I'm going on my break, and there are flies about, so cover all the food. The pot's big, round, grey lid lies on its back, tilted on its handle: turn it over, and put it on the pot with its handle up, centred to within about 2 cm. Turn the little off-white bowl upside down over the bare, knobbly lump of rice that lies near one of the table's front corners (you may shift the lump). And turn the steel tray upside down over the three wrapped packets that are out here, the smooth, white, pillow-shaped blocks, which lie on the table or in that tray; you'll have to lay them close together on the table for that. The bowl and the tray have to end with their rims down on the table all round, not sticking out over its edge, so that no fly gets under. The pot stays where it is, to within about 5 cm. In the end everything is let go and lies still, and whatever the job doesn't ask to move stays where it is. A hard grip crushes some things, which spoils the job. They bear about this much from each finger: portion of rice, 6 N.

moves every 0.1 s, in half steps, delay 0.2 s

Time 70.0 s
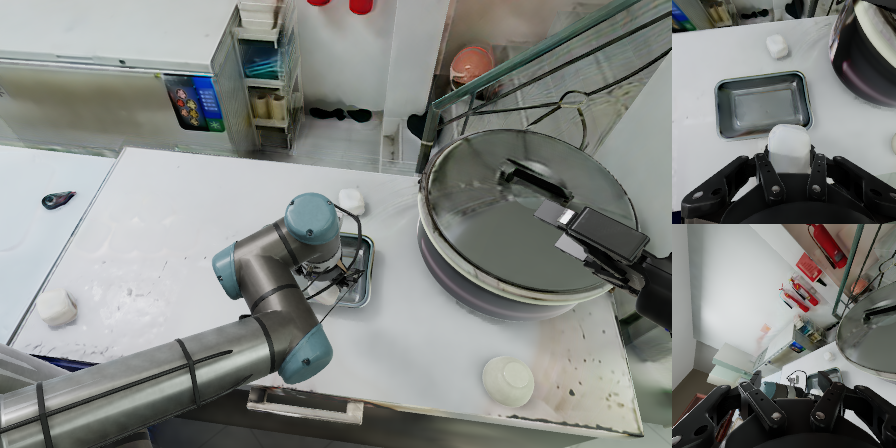C555 R564595324446533578560580508088 L501692356505599515596500471059

L498476514
L499488508
L501494504
L500496502
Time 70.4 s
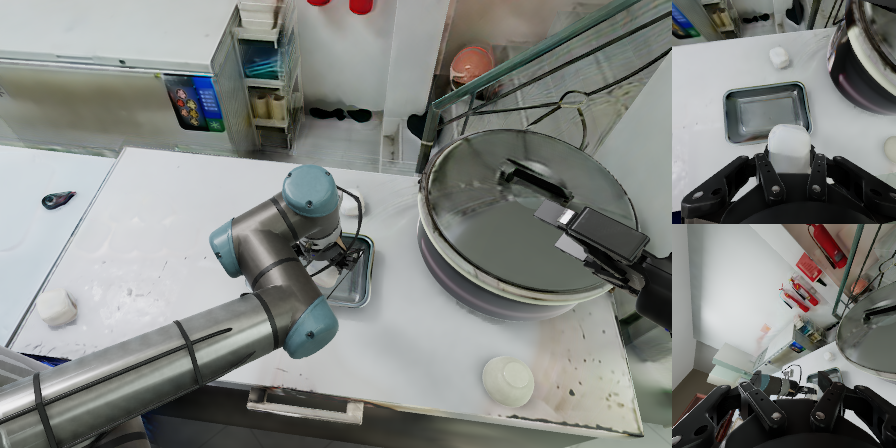C555 R564595324446533578560580508088 L500687359505599515596500471059

hold
hold
hold
hold
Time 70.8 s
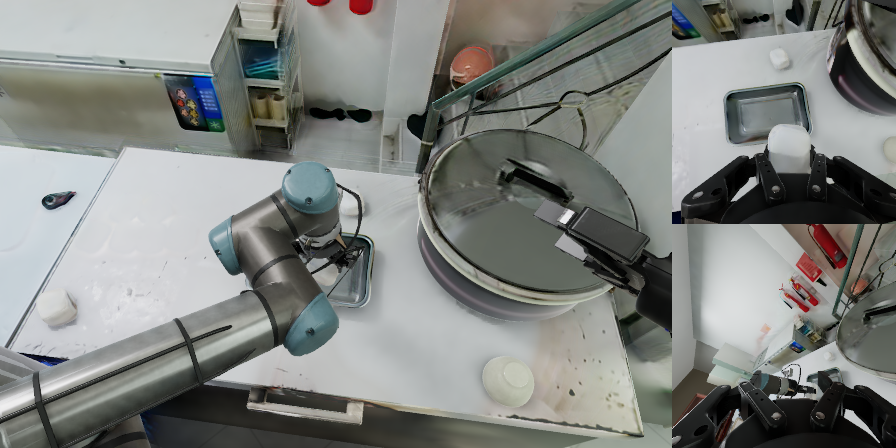C555 R564595324446533578560580508088 L500686360505599515596500471059

L506506513
L518522552
L531548611
L539584678
L534626742
L524610705
L506644734
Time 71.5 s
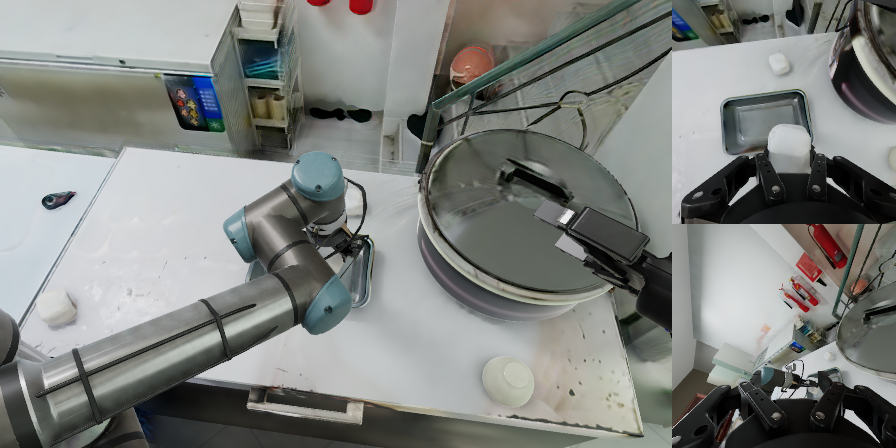C555 R564595324446533578560580508088 L504693374505599515596500471059

L497610670
L479642697
L460662706
L462636665
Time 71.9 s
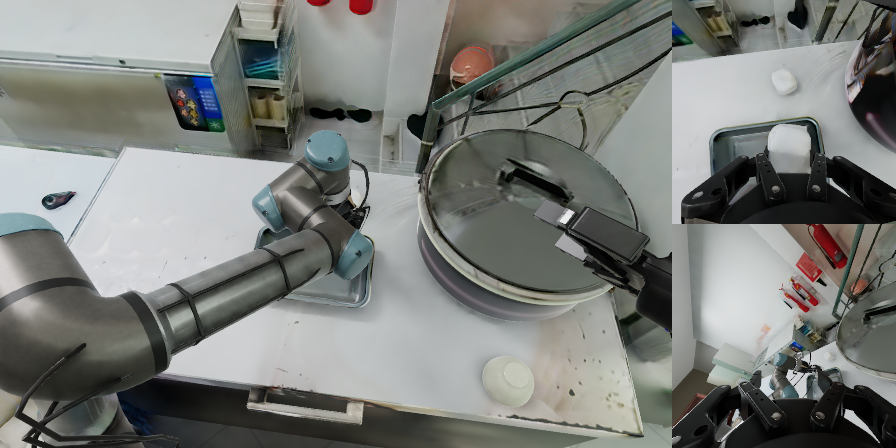C555 R564595324446533578560580508088 L505708399505599515596500471059

L453638659
L457614622
L468582586
L478552554
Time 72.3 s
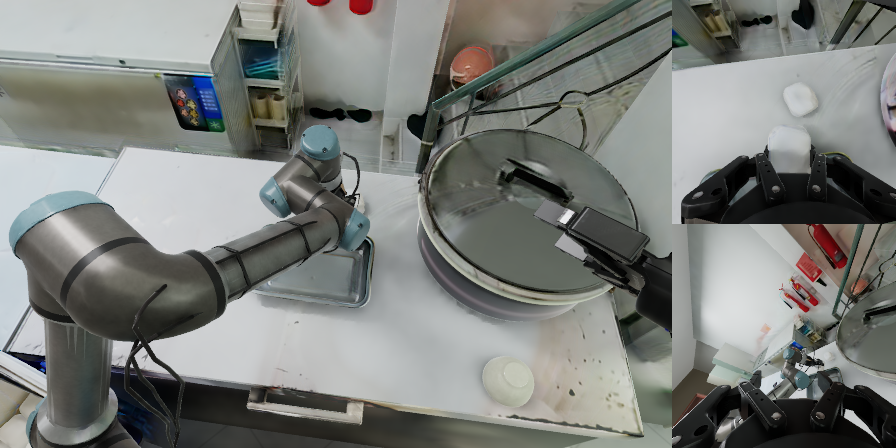C555 R564595324446533578560580508088 L501725420505599515596500471059

L488528528
L494514515
L497506507
hold
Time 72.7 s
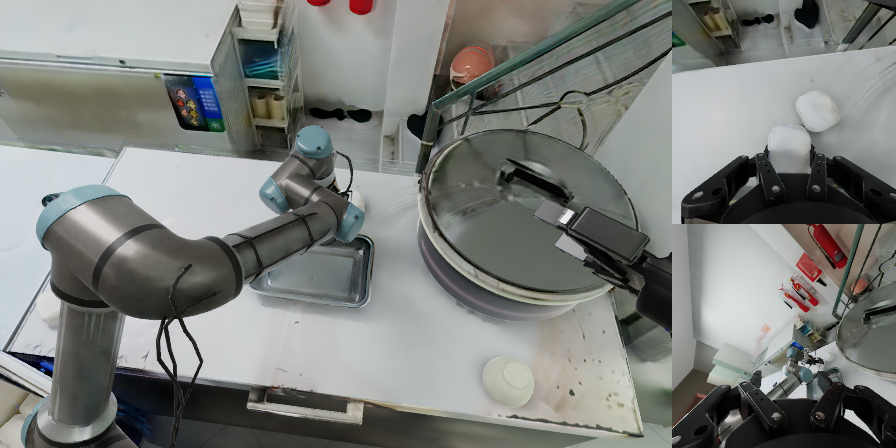C555 R564595324446533578560580508088 L498731427505599515596500471059

L501496496
L503494495
L503494493
L503494493
L501494496
L499496496
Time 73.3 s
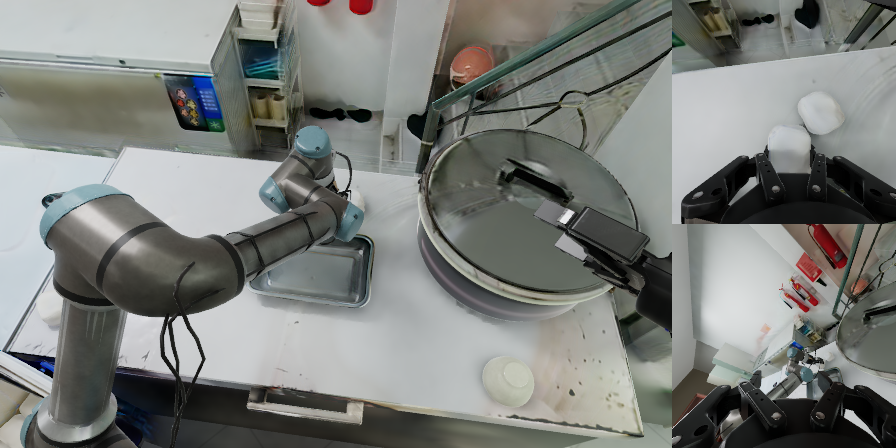C555 R564595324446533578560580508088 L498732427505599515596500471059

hold
hold
hold
hold
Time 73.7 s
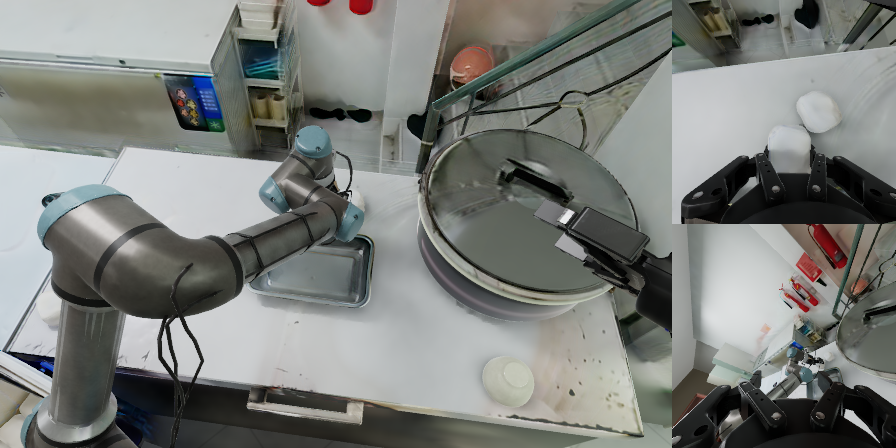C555 R564595324446533578560580508088 L498731427505599515596500471059

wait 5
L501514504500498502490
L503526504
L503536504500496502490
L503544504
L505540503500496500490
L502530502500496500516
L502520500498498500516
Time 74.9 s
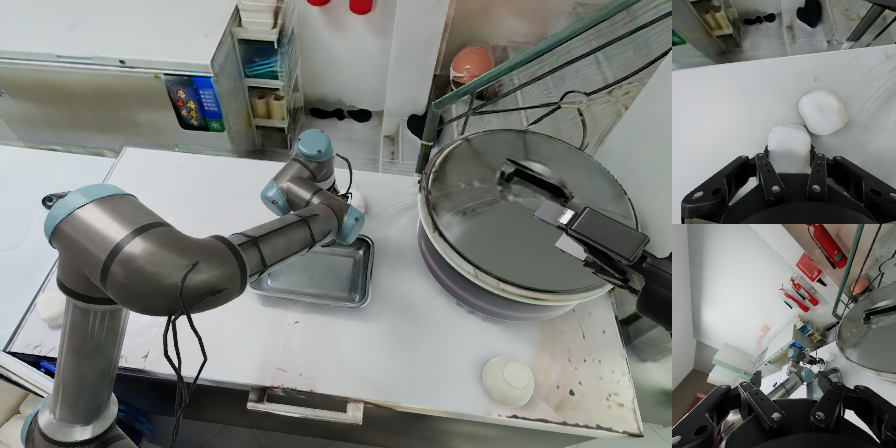C555 R564595324446533578560580508088 L498735427504599515596501472059

L502512498498498500516
L502506498498498500516
L502502498500498500516
hold
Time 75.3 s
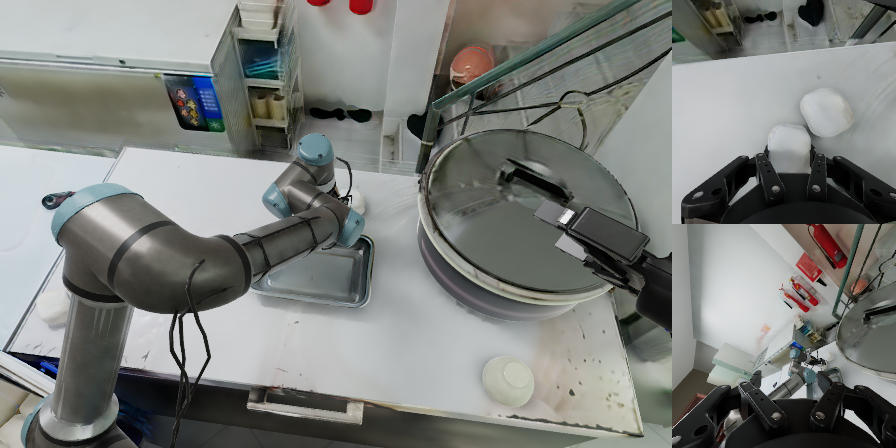C555 R564595324446533578560580508088 L498738427504599515596500473072

hold
hold
hold
hold
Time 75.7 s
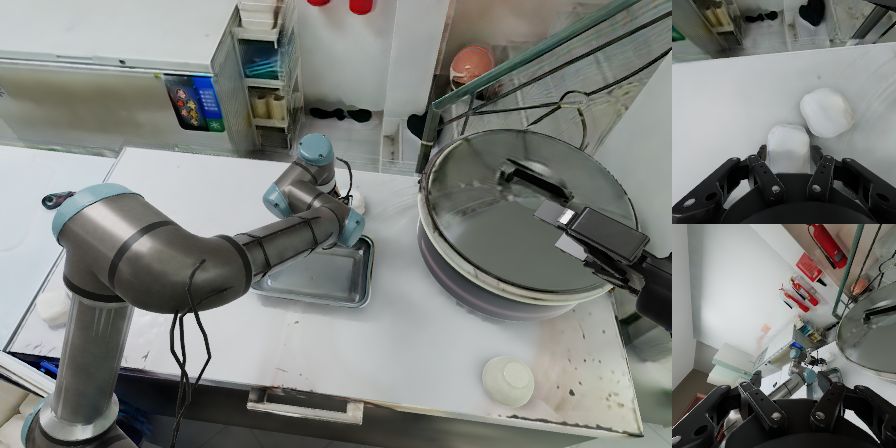C555 R564595324446533578560580508088 L498738427504599515597500474075

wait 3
L500458502
L500418502
L500396502500502500512
L500386502500502500512
L500412502500502500512
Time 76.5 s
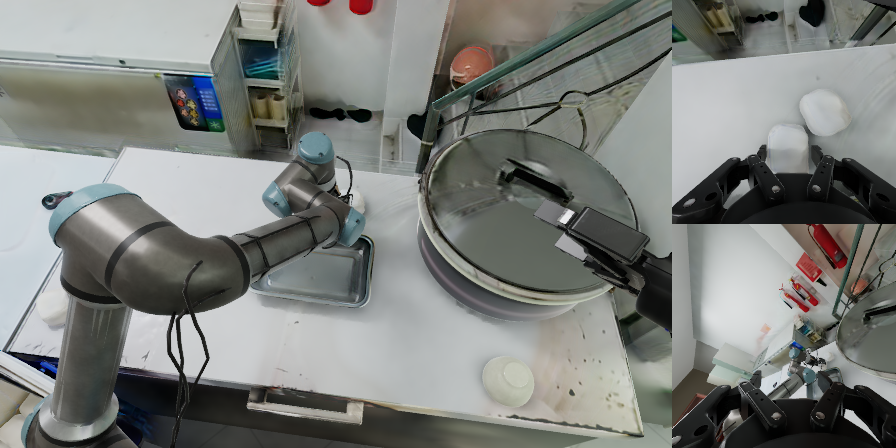C555 R564595324446533578560580508088 L498733427503599515597501474075

L500440500500500500512
L500464500500500500507
L500482500
L500490500
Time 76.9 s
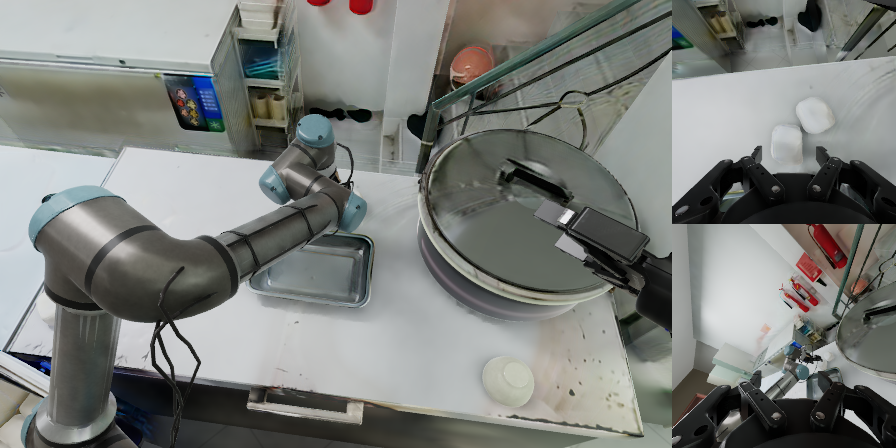C555 R564595324446533578560580508088 L498723427503599515596501474087

L500494502
hold
hold
hold
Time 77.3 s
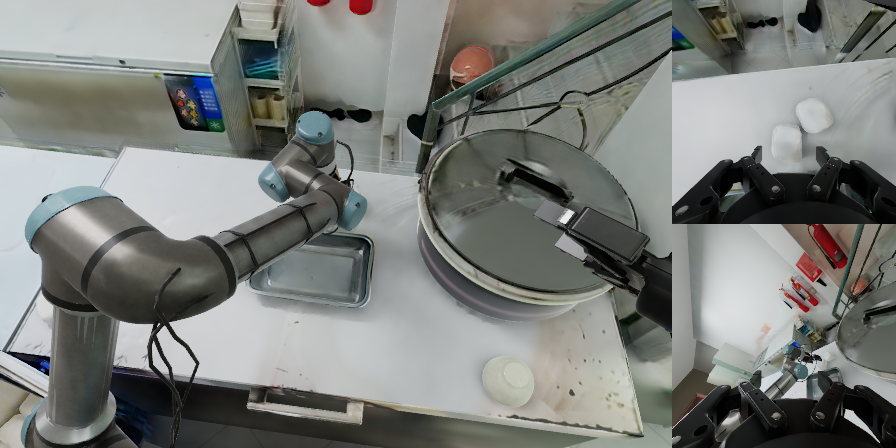C555 R564595324446533578560580508088 L498722427503599515596501474087

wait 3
L480502503500498500500
L427502513498490500500
L345502521496480501500
L249502525494468501500
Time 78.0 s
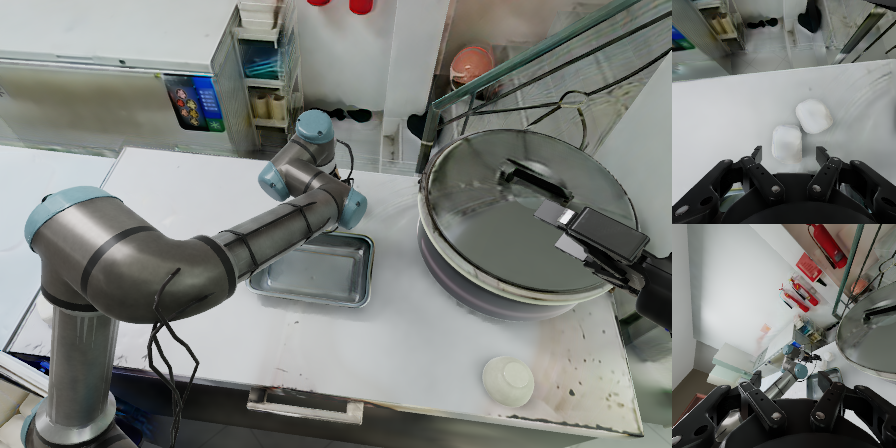C555 R564595324446533578560580508088 L497722428503599515597501474087

L276502519494472501500
L206504505494462501500
L275504499496470501500
L199504476494460501500
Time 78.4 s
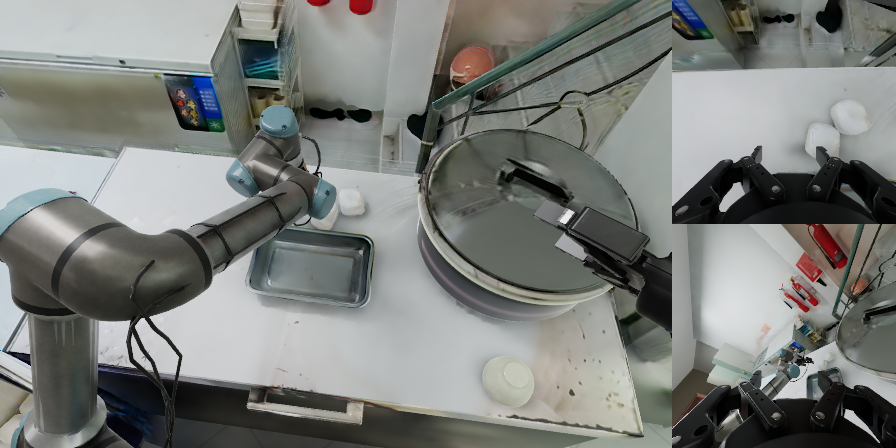C555 R564595324446533578560580508088 L471722431501599513599501486087

L266504476494468501500
L186506442492456501500
L258506447494466501500
L184508403492454499500
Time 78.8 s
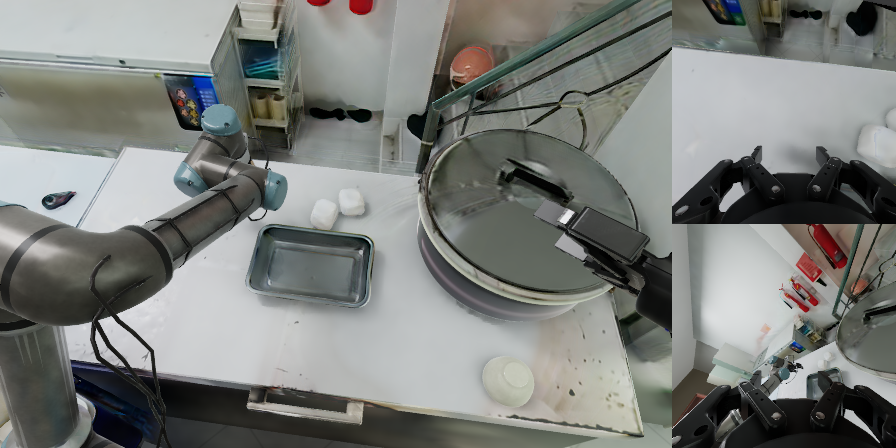C555 R564595324446533578560580508088 L439722429499599511600501501087

L259506418494464499500
L199510369493454497500
L272508392496464499500
L225512339493454497500
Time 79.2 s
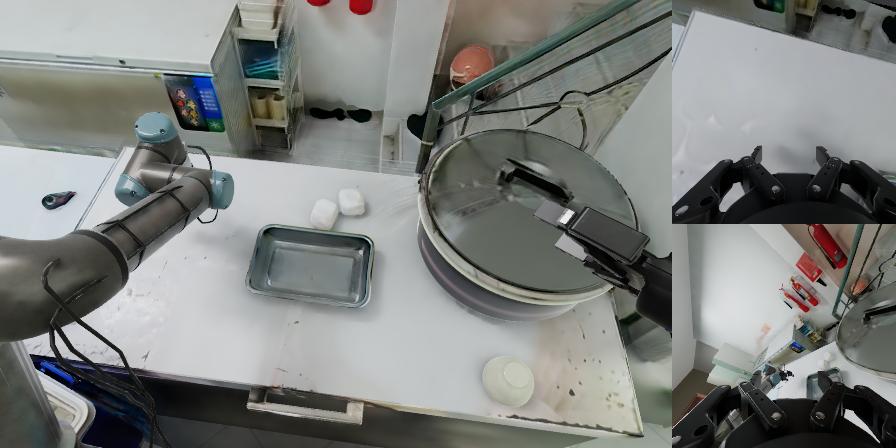C555 R564595324446533578560580508088 L405723420497600507598501518087

L295510371496464499500
L261512319493454497500
L323510358495466497500
L303512315493458497500
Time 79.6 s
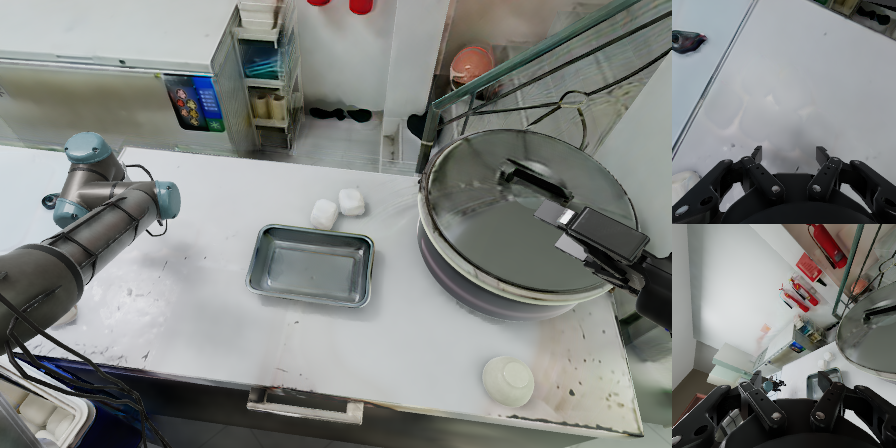C555 R564595324446533578560580508088 L375724403497600505594501535087

L357510355495468497500
L346514323495464497500
L354514309495462495500
L367514310495462495500
